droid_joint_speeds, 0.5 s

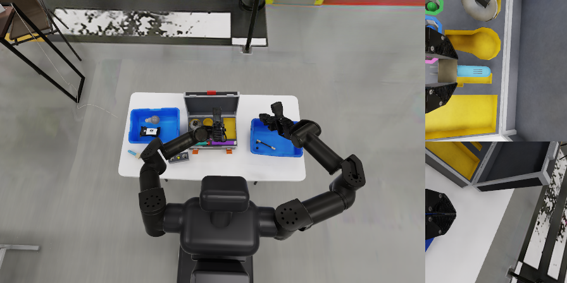R joints -77 -67 86 -102 -84 30 -5, 569 -233 201, 61 37 -71, 52 -86 0, 0. L joints -57 22 -69 -88 117 25 79, 512 21 111, 43 3 -90, 9 -100 1, 34. Camera 26 19 1330, 31 2 -95, 5 -100 0

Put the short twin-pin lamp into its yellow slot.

[0.00, 0.00, 0.00, 0.00, 0.00, 0.00, 0.00, 1.00, -0.14, -0.08, -0.16, 0.21, 0.08, -0.01, -0.12, 0.81]
